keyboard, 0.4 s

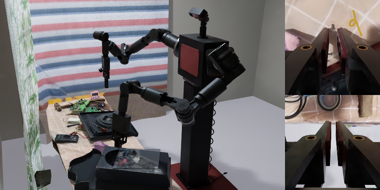R -263 714 2154, -1 100 0, -32 0 95, 6. L -135 857 1464, -13 99 -4, 82 9 -56, 12. Camera 867, 0 34 94, 100 0 0

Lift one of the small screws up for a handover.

R> z2 L> a2 f4 w3 z3
